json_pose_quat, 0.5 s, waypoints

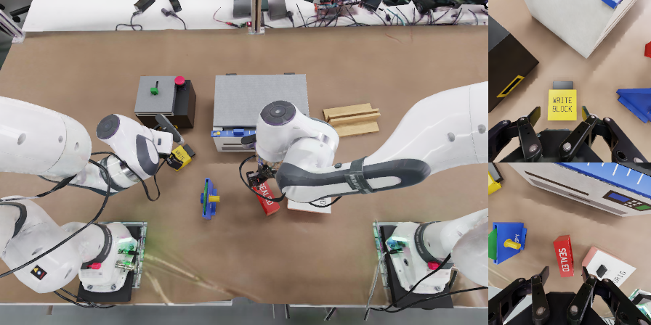R 178 -29 158, -18 -1 -98, 30 -95 -4, 71. L 316 320 59, 15 -18 -97, -77 -64 0, 85. Camera -14 35 938, 32 2 -95, 0 -100 -2
{"right": {"position": [0.178, -0.029, 0.158], "rotation": [0.008, -0.984, -0.151, 0.090], "gripper": 0.071}, "left": {"position": [0.316, 0.320, 0.059], "rotation": [0.048, 0.900, -0.420, 0.108], "gripper": 0.085}}

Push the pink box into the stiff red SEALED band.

{"right": {"position": [0.200, -0.003, 0.138], "rotation": [-0.017, -0.973, -0.204, 0.102], "gripper": 0.072}, "left": {"position": [0.316, 0.320, 0.058], "rotation": [0.048, 0.899, -0.421, 0.108]}}
